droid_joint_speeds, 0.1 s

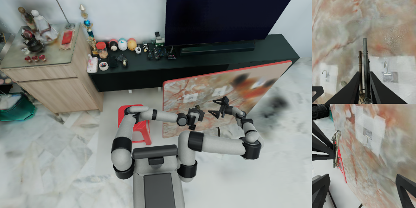R joints -44 105 -68 -92 79 -35 -69, 353 -415 506, 53 76 -37, 82 -57 0, 89. L joints -71 -11 -83 -99 -71 -1 -76, 345 -309 475, 68 -32 -66, 40 92 -3, 14. Camera -158 6 1463, 51 -4 -86, -8 -100 -1

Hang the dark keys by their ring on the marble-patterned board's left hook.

[0.00, 0.00, 0.00, 0.00, 0.00, 0.00, 0.00, 0.01, 0.01, -0.01, 0.00, 0.07, 0.00, -0.03, 0.05, 0.92]
